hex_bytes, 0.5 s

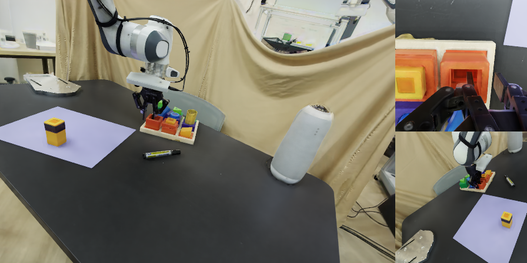R -119 327 709, 0 100 0, -100 0 9, 32. Camera 372, 10 43 90, 97 -23 0

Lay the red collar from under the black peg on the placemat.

82D80B7627F8825809FE8
